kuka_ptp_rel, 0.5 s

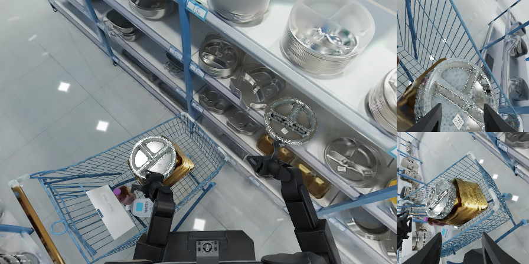R joints -9 35 8 -115 -77 -19 60, 414 -203 52, 55 65 -52, 23 -72 -65, 42. L joints 1 -2 -15 116 73 76 28, 383 244 -60, 67 55 -50, 71 -29 64, 41. Camera 77 17 1067, 41 0 -91, -2 -100 0

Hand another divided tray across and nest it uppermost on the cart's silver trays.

END
